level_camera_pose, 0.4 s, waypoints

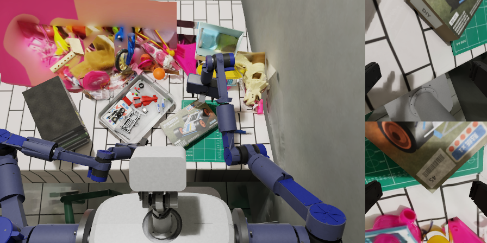R 96 1234 492, -1 100 -9, -97 1 22, 82. L -126 1211 240, 46 86 21, 87 -40 -29, 82. Camera 1317, 0 96 29, 100 0 0
R524809373499600491403501522082 L468803310546586521587460471082

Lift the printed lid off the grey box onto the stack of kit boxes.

L491810314516598514596488473082
